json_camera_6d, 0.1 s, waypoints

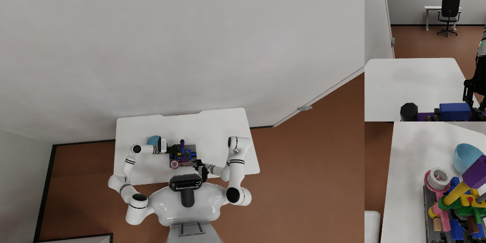R 93 320 1214, -55 5 83, -6 -100 2, 30. L -5 212 1153, 86 14 49, 6 93 -37, 54. Camera 1396, -1 -36 -93
{"right": {"position": [0.093, 0.320, 1.214], "rotation": [-0.834, 0.036, -0.550, -0.058, -0.998, 0.023], "gripper": 0.030}, "left": {"position": [-0.005, 0.212, 1.153], "rotation": [0.506, -0.348, -0.789, 0.059, 0.927, -0.372], "gripper": 0.054}}

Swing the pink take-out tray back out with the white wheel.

{"right": {"position": [0.093, 0.321, 1.214], "rotation": [-0.834, 0.036, -0.550, -0.058, -0.998, 0.023], "gripper": 0.030}, "left": {"position": [-0.002, 0.208, 1.149], "rotation": [0.491, -0.347, -0.799, 0.062, 0.929, -0.366], "gripper": 0.055}}
